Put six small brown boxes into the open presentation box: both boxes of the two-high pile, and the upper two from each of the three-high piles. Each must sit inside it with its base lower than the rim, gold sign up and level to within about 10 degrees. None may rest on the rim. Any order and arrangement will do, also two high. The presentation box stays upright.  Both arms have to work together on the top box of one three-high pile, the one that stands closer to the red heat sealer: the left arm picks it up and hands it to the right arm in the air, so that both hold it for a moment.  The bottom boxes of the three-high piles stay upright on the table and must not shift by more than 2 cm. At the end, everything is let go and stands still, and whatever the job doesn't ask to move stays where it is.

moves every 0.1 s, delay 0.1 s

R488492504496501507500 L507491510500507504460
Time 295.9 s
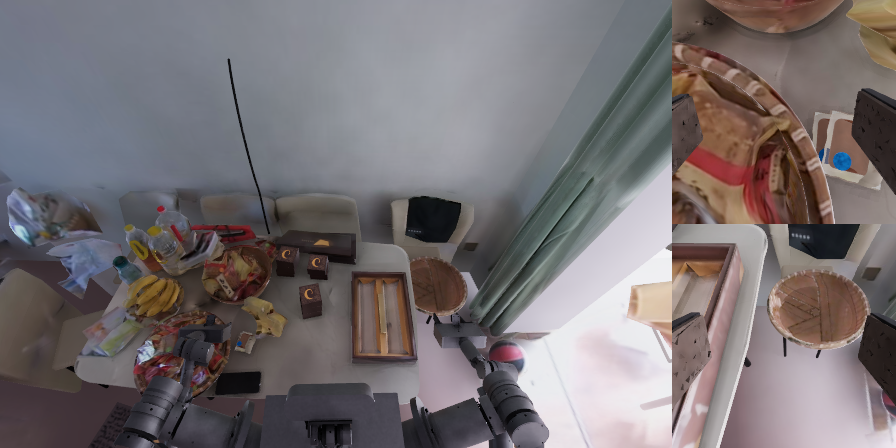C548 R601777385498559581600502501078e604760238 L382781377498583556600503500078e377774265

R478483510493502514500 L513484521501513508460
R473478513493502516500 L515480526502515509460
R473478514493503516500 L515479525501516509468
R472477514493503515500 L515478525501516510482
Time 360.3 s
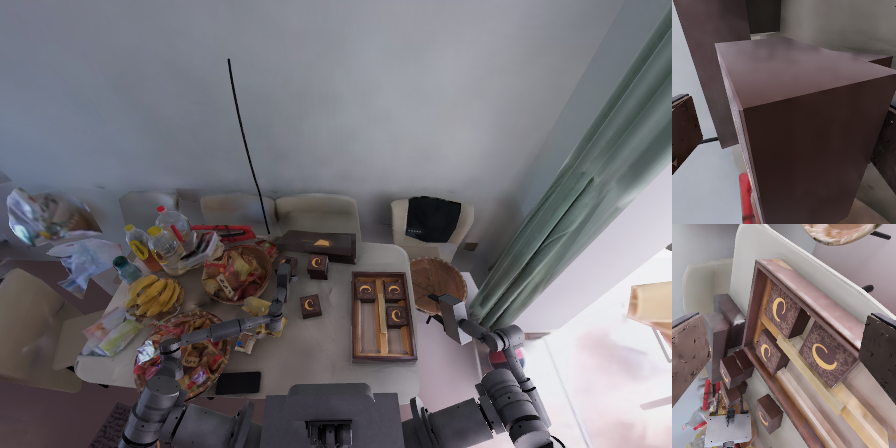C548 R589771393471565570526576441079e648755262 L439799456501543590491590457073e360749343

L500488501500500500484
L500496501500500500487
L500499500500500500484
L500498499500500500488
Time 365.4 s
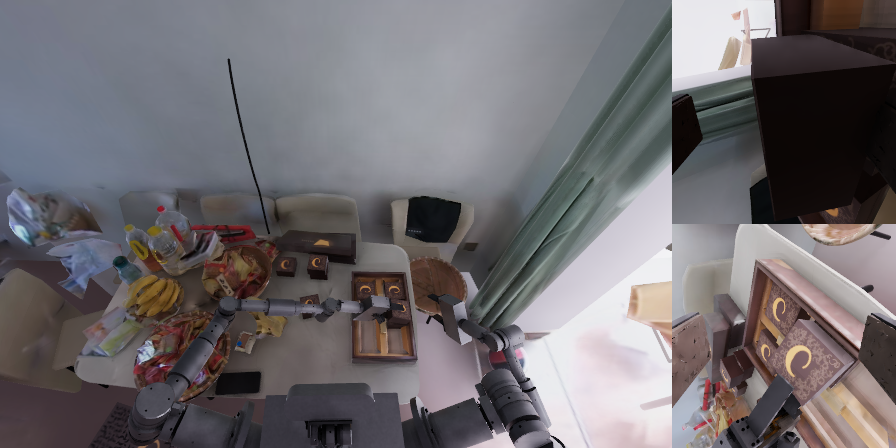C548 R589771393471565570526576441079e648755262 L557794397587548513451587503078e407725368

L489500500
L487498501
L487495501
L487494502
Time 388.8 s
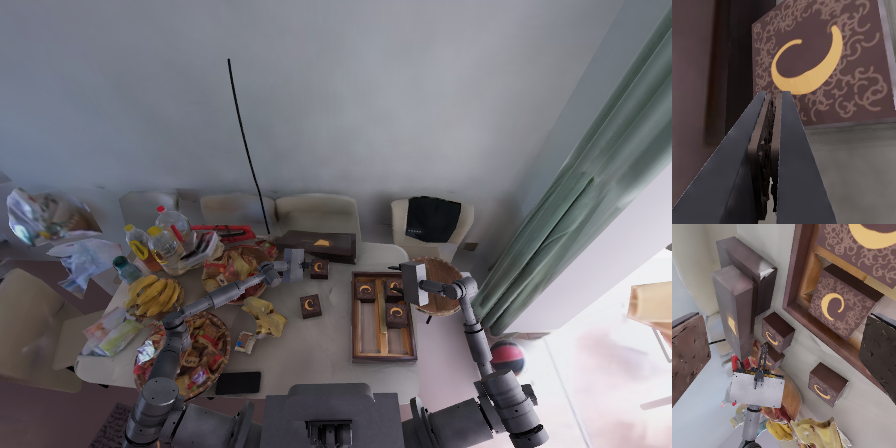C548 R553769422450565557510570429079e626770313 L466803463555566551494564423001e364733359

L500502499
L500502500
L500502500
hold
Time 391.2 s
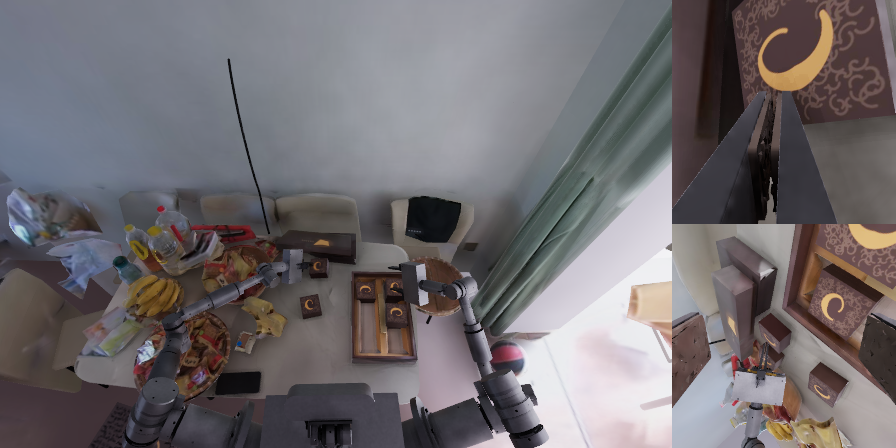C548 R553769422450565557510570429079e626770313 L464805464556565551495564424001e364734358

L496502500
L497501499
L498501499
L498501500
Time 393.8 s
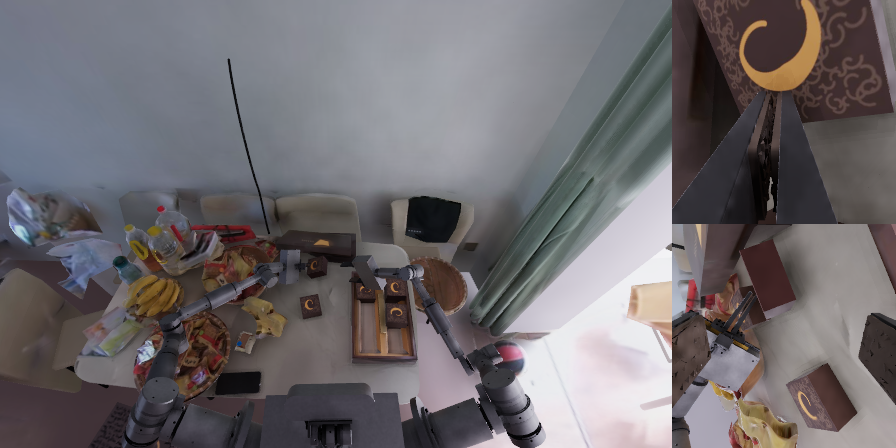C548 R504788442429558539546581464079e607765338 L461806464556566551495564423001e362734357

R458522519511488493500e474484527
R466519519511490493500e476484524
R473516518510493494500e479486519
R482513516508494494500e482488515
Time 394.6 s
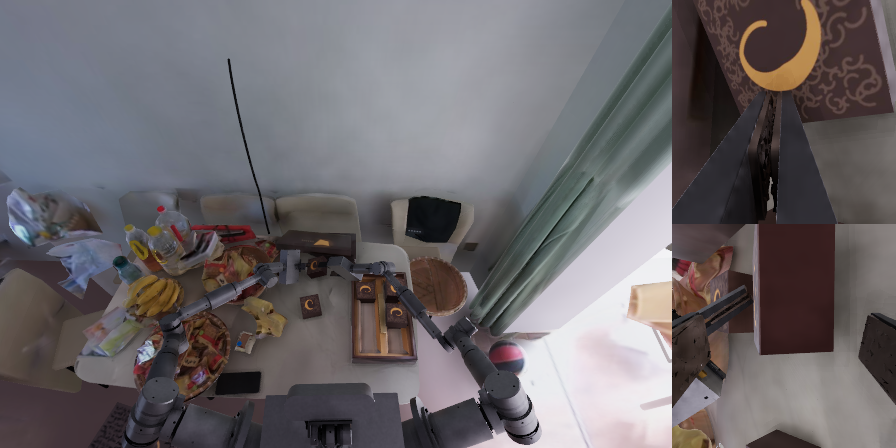C548 R482800454429559538563578496079e591756352 L461806464556566551495564423001e362734357

hold
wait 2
R497505503
R494509506
R492509506
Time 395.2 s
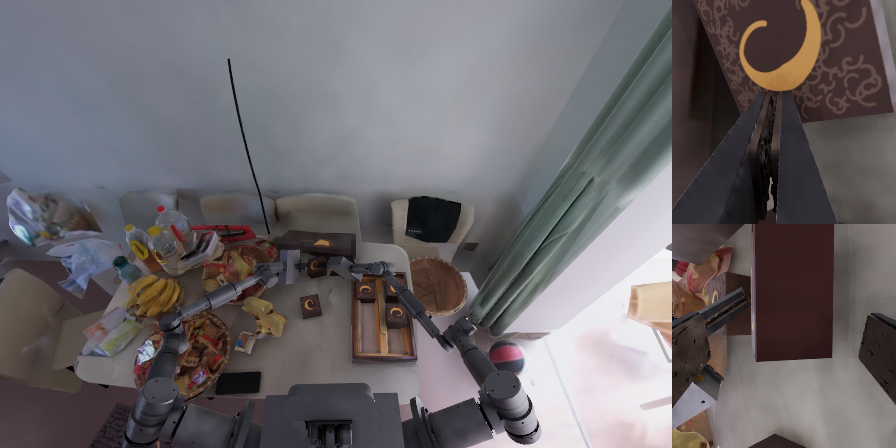C548 R482802455429559538563578496079e590755353 L461806464556566551495564423001e362734357

R494506504
R493506504
R491507505
R490507505
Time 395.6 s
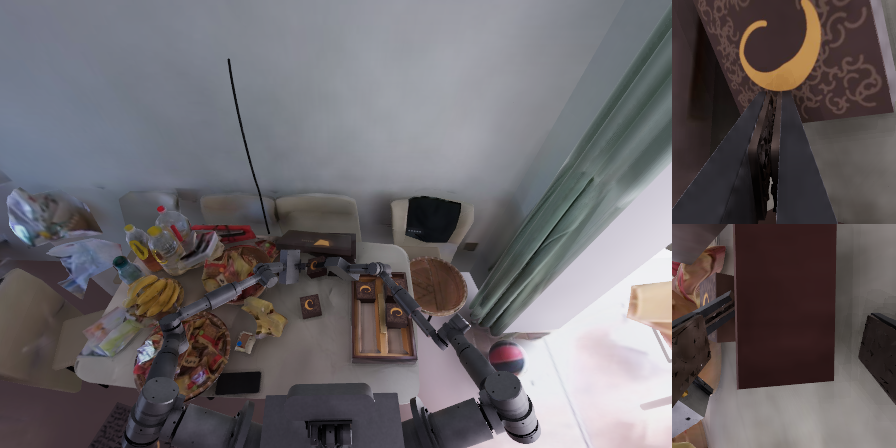C548 R479806457429559538563578497079e585754354 L461806464556566551495564423001e362734357

R489508505
R493504503
R497498500500499500492
R497495500500499500492
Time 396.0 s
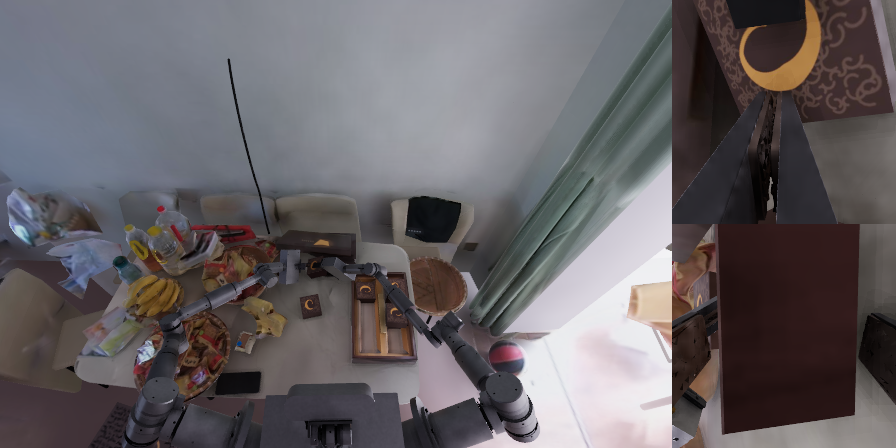C548 R475808458429559537563578497076e580752355 L461806464556566551495564423001e362734357

R497494500500500500482e494500498
R497495500500500500484e494501497
R499497501500501500482 L499497500
R499498500500500500486 L497494500
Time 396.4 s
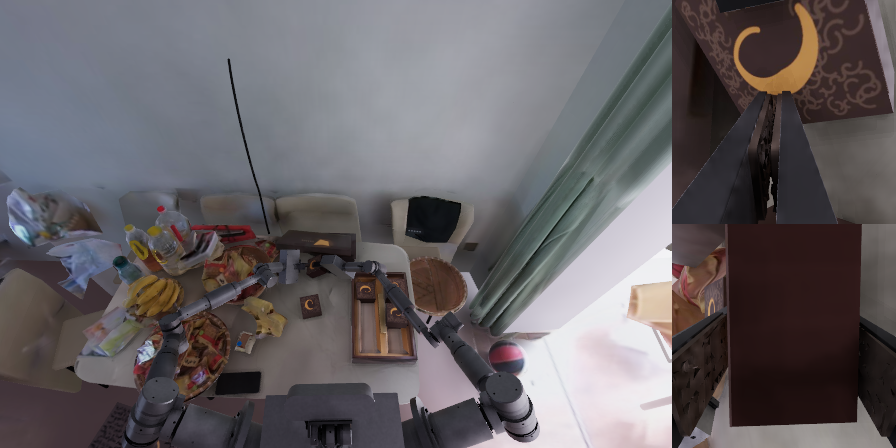C548 R474805459429559538563578497051e579752355 L461806464555566551494564423001e362733357

R500498500500500500486 L497490500
R500497500500500500487 L497487499
R500498500500500500490 L497489500
R500497500500500500490 L496490500
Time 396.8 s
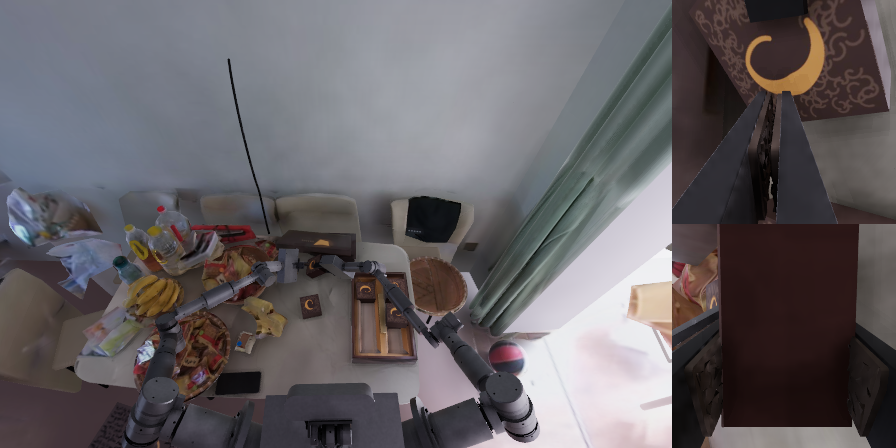C548 R474804458429559538563578497042e579752355 L460803463555566550494563423001e359732357

R500495500500500500490 L495488498
R500494500 L495487498
R501497500 L497492500
R502482499500502500490 L496488499
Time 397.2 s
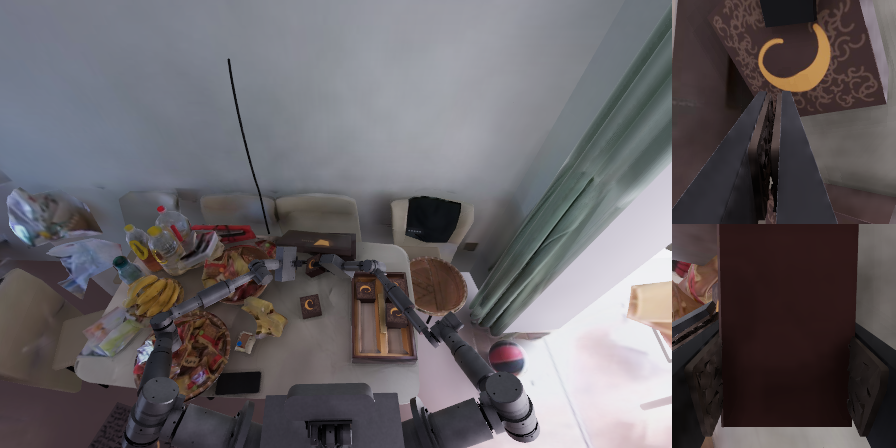C548 R473802458428559538563578497042e580752355 L458798463555566551494564423001e356730357

R504465498500503500490e509504498 L495480498
R512472495500509499490e514513489 L494481499
R518483491500516500490 L494485498
R520486489501516500490 L494485498
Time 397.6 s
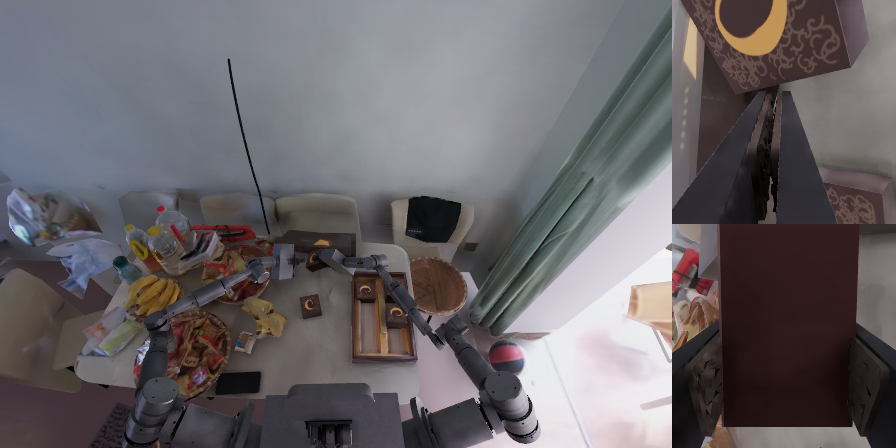C548 R476790457433559545561578490042e584755352 L456792461555566550494563423001e353727356

R522489489501516499490 L494485498
R520486489501516499490 L494485498
R521488490500517499490 L494486498
R520486489500517500490 L493486498
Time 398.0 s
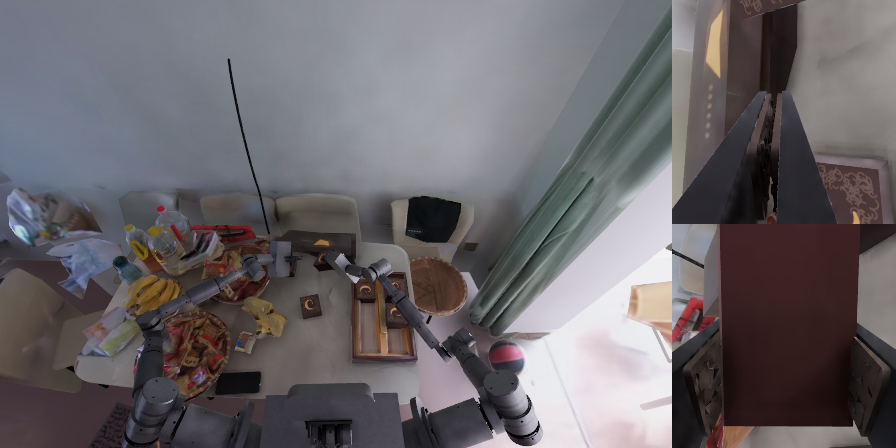C548 R486785453447559561558578475043e589762344 L453786460555566550494563423001e349725355

R520487489501516500490 L493485498
R520487490501516499490 L493485498
R519486489500516500490 L492485498
R520486489500517500490 L492485498
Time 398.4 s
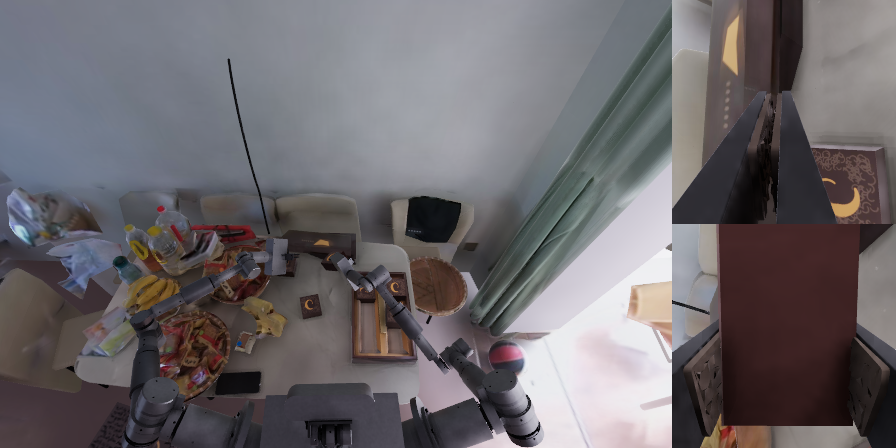C548 R494779448464559573549578461043e586766337 L450780459555566550494563423001e346722354

R519486489500517500490 L493485499
R519485489501517499490 L493486499
R519485488500516500490 L492485498
R510492493500509500490 L495491499
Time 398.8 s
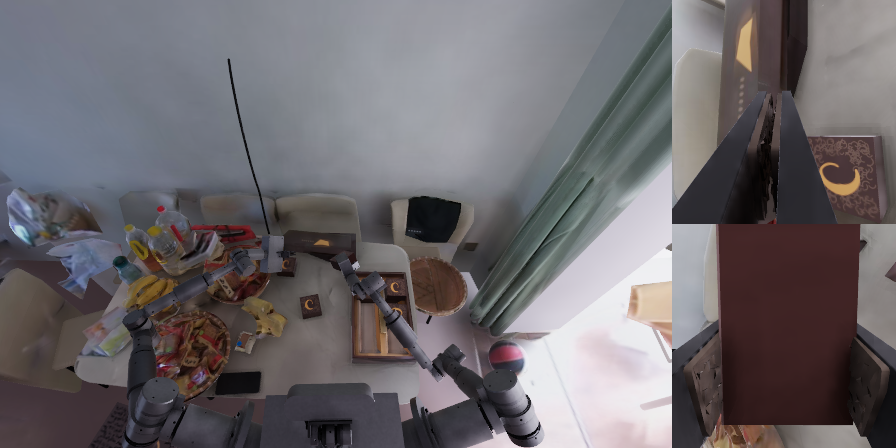C548 R503772443484559580538578450042e580768333 L447774458555566550494563423001e343719353

R502499498 L499498501
hold
hold
hold
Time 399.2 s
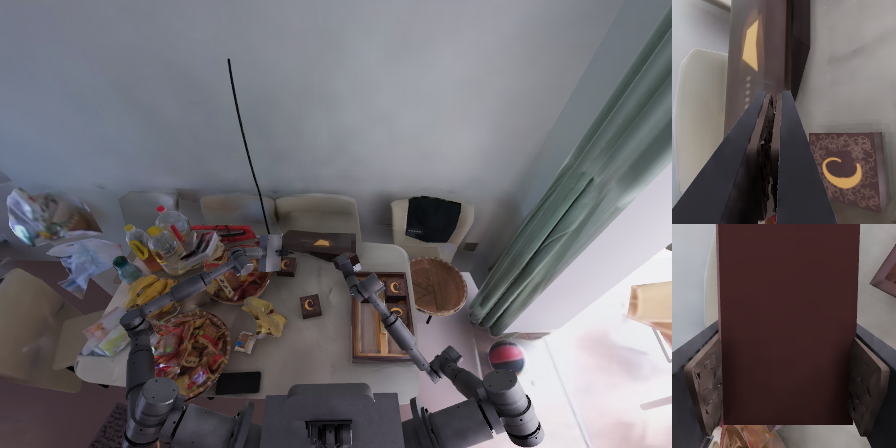C548 R505771442488559580535578448043e578768332 L446772458555566551495564423001e342718353

R500502499499501500490e500499501
R502507496498504500490e501498504
R505513492496508500490e502497507
R510517490495512500490e502495510
R515519489496515500490e502494512
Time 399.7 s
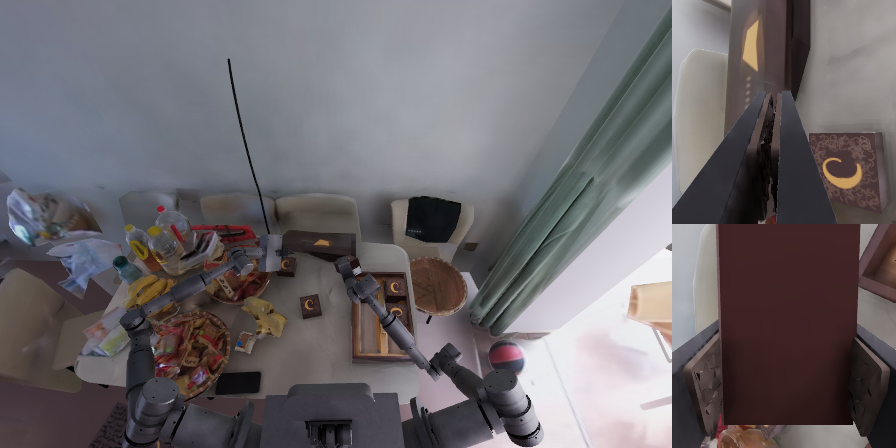C548 R506775439495562578529576442043e578767334 L446772458555566551495564423001e342718353

R520518488498518499490e503493513
R524514488499520498490e502492514
R526510489501520498490e501492514
R527506491503519498490e503493513
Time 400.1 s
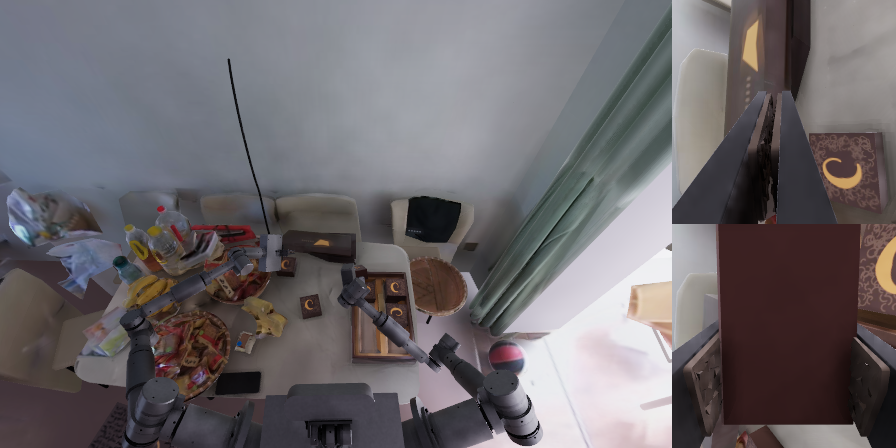C548 R516783434518565574512574433043e579764339 L446772458555566551495564423001e342718353

R525503493504517498490e503493511
R519500495505513499490e502495508
R511499497503507500490e502497504
R504499499e501499502
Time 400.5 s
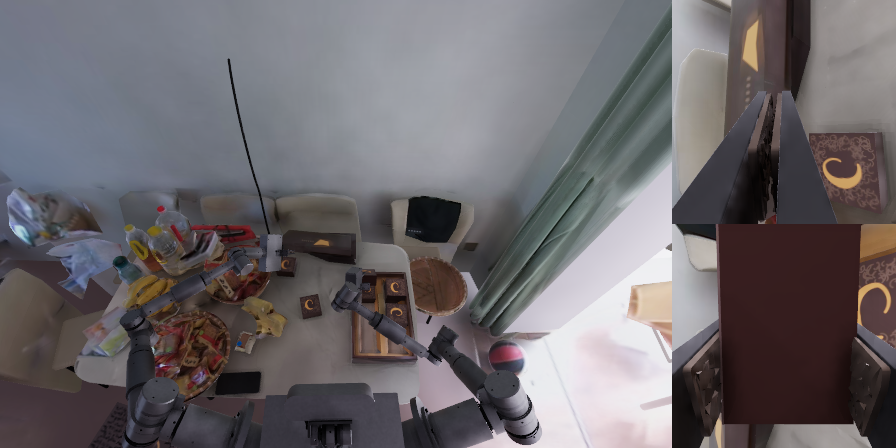C548 R525784431535560572498577437043e579762344 L446772458555566551495564423001e342718353

hold
hold
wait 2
R500506500
R500512500
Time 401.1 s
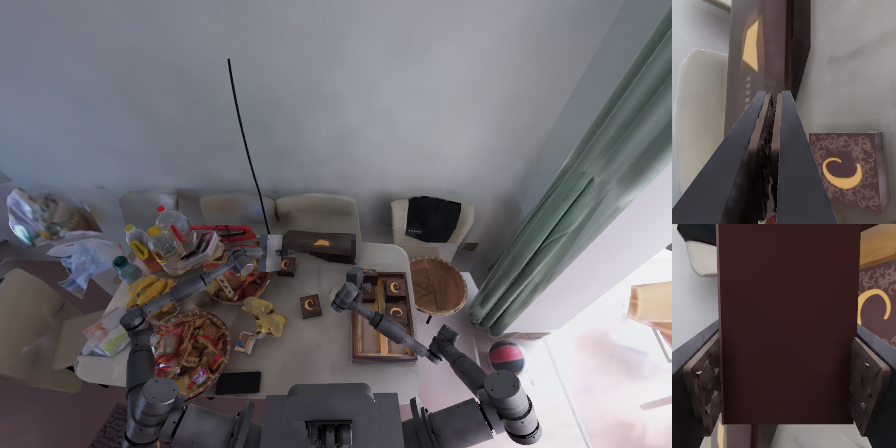C548 R526784432536560572497578437043e579762344 L446772458555566551495564423001e342718353

R500514500
R500515500e494509484
R500514500e492510482
R500514499
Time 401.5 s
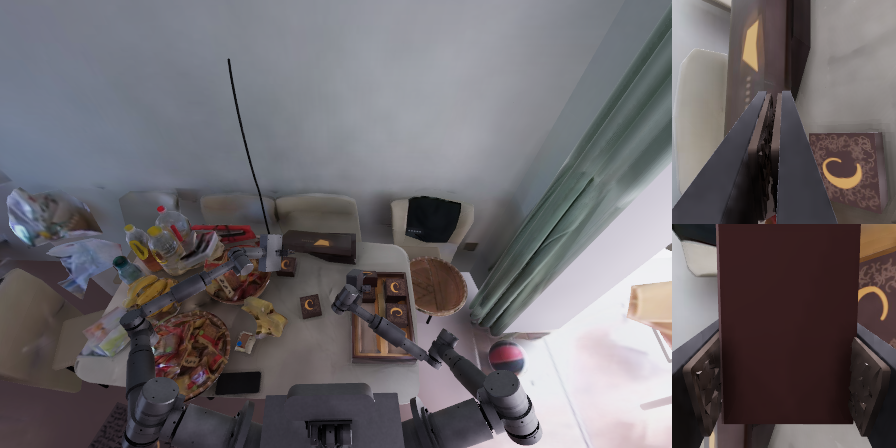C548 R526789432536559572497578438043e579763341 L446772458555566551495564423001e342718353

R500509500500500500536
R500504500500500500536
R500505497500500500522e495505489
R500507493e495507485
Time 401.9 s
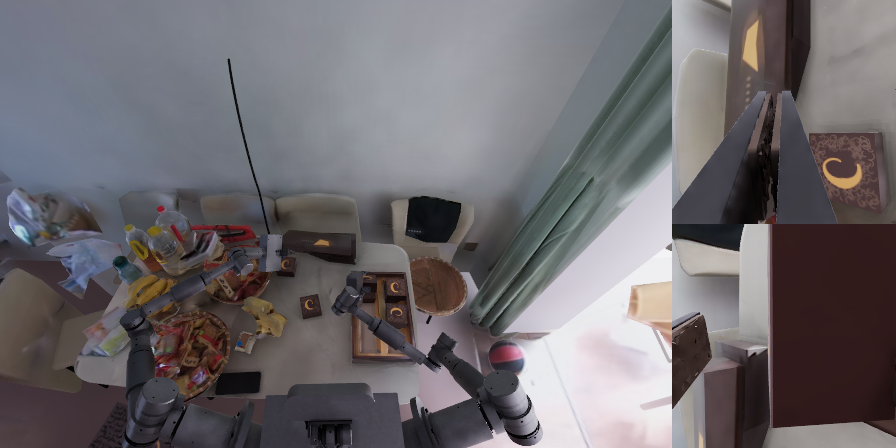C548 R526792432536559572497578438078e578765338 L446772458555566551495564423001e342718353

R499506488
R500502487
R499501486
R499501491
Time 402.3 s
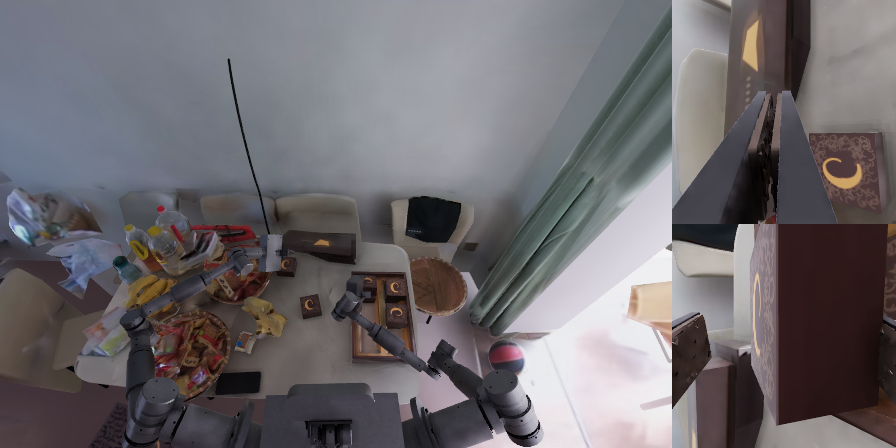C548 R526794428536559572497578437078e577768333 L446772458555566551495564423001e342718353

R500497492498500500500e495503491
R500494489497500500500e493503490
R499494487496500500500
R499496490497500500500
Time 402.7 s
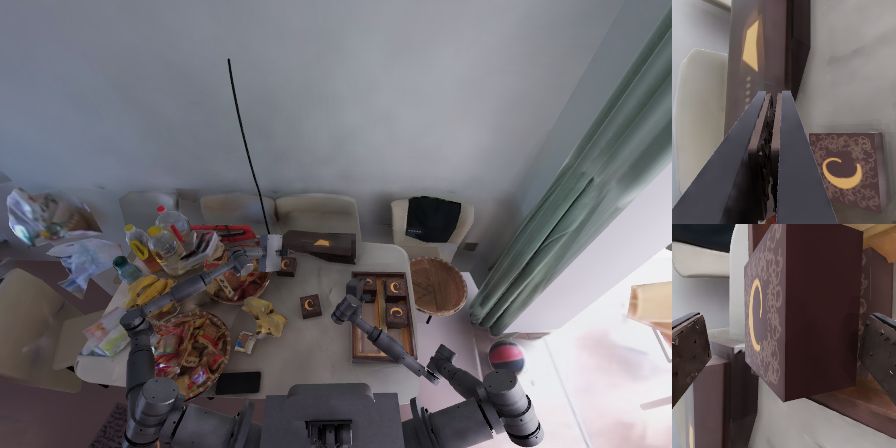C548 R526793423537561570497576435078e576769330 L446772458555566551495564423001e342718353

R499482488495500501500
R499468483491500501500
R499469490495500500500
R499475498
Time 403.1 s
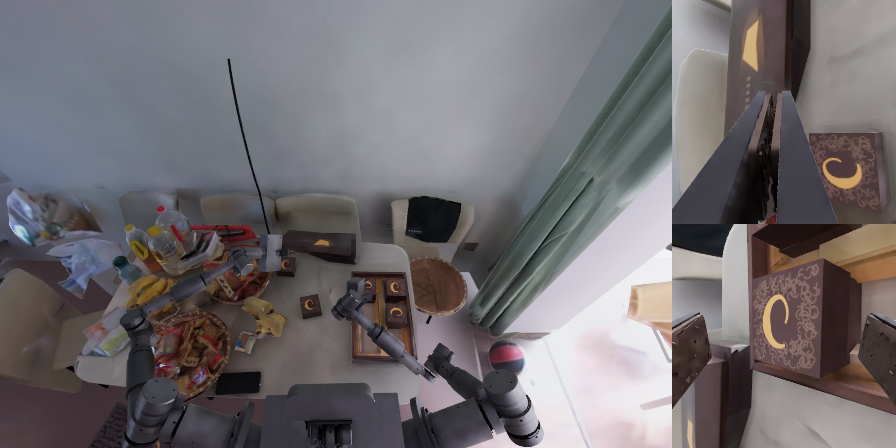C548 R526784417536567564497570429078e574768331 L446772458555566551495564423001e342718353

R510469496501495502500
R522461491501491504500
R527460490501490504500
R527460491501490504500
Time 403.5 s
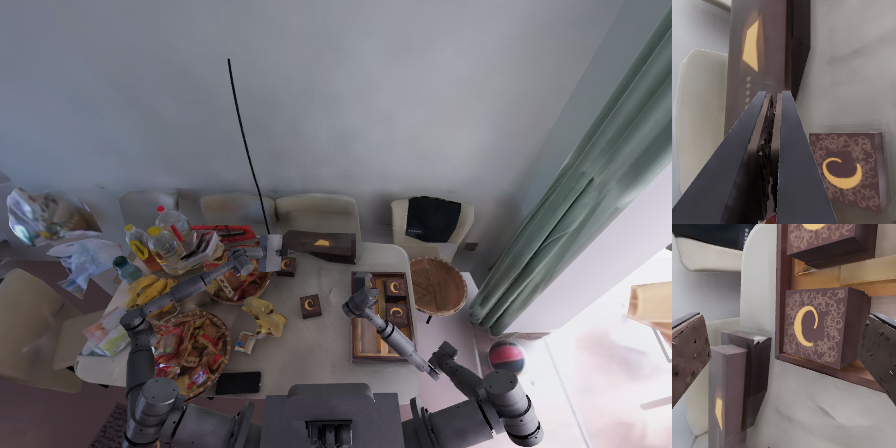C548 R531769414528568568501570429078e578767333 L446772458555566551495564423001e342718353

R516477495501494502500
R504495499
hold
hold
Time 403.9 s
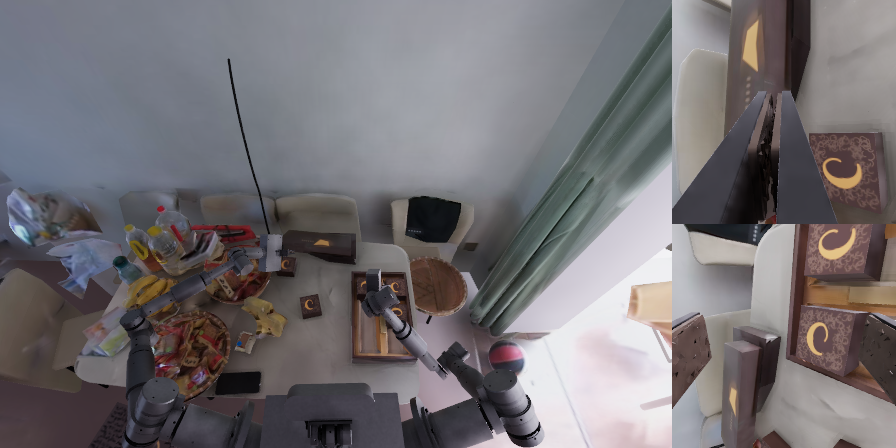C548 R537761413521568570504571430078e585768334 L446772458555566551495564423001e342718353

hold
L500500500500500500540
L500500500500500500540
L500500500500500500540
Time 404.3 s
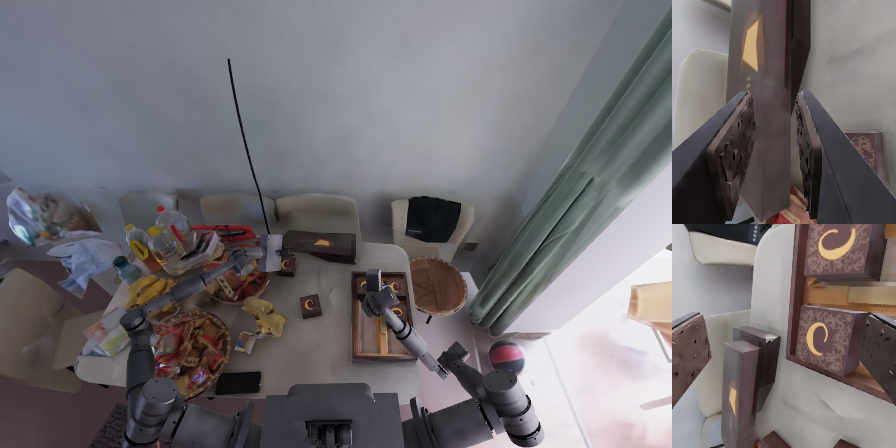C548 R537761413521568570504571430078e585768334 L446772458555566551495564423031e342718353

L500500500500500500536
L500500500500500500522
hold
hold
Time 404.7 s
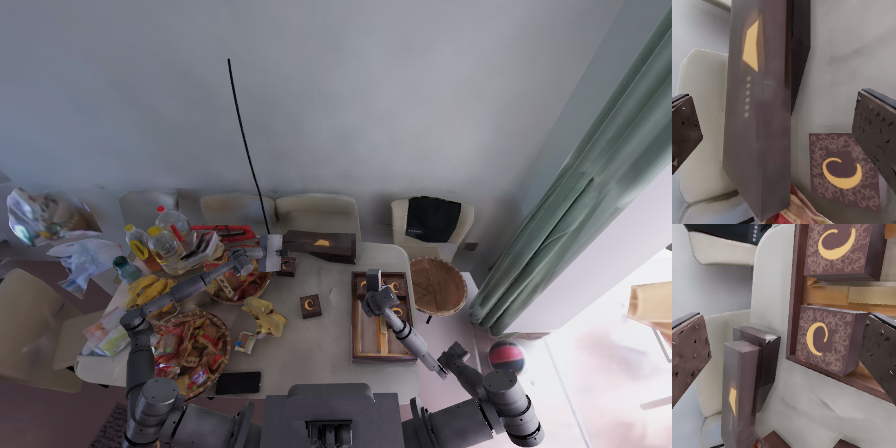C548 R537761413521568570504571430078e585768334 L446772458555566551495564423078e342718353

hold
hold
hold
hold
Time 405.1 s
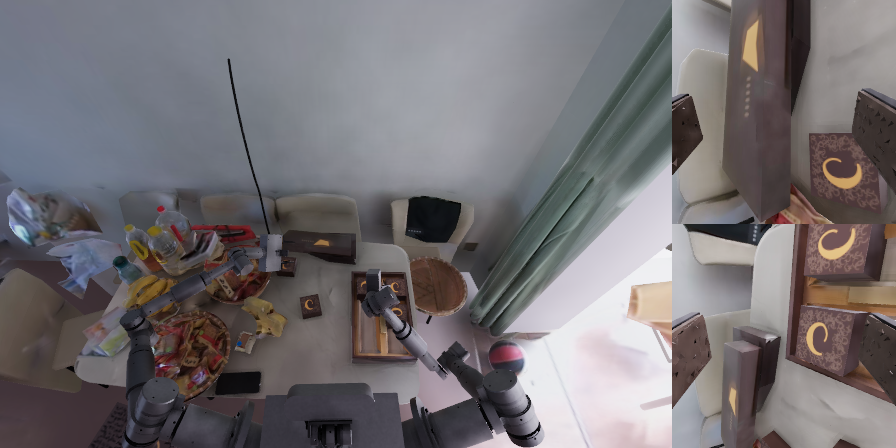C548 R537761413521568570504571430078e585768334 L446772458555566551495564423078e342718353

hold
hold
hold
hold
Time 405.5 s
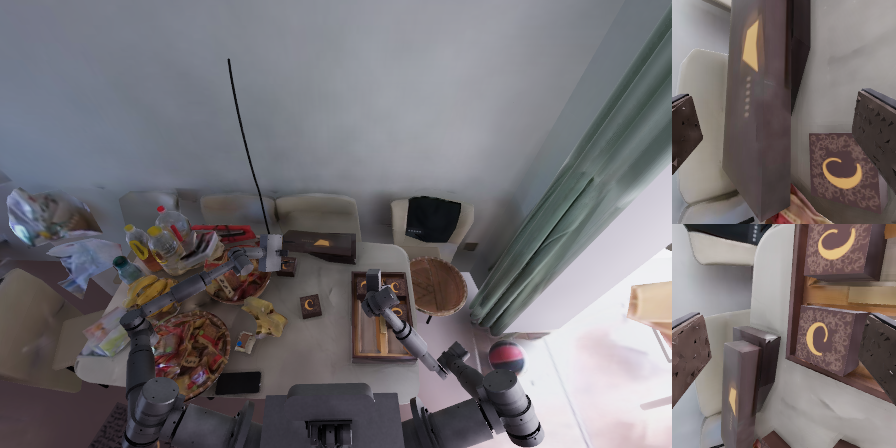C548 R537761413521568570504571430078e585768334 L446772458555566551495564423078e342718353

hold
hold
hold
hold
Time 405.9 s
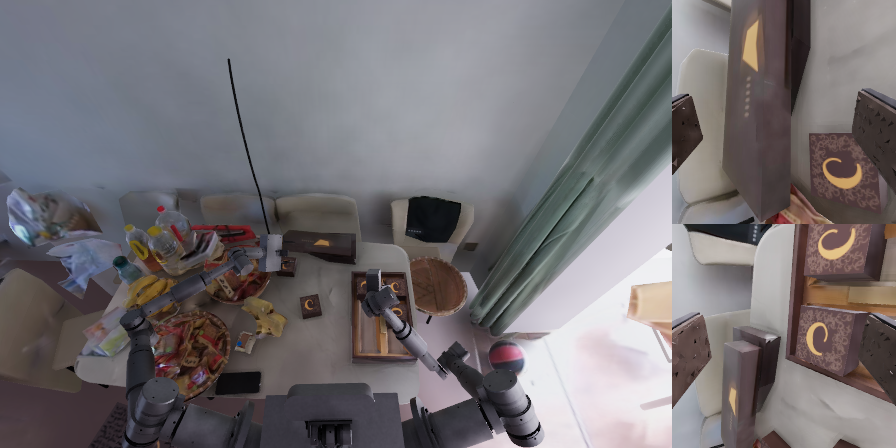C548 R537761413521568570504571430078e585768334 L446772458555566551495564423078e342718353

done
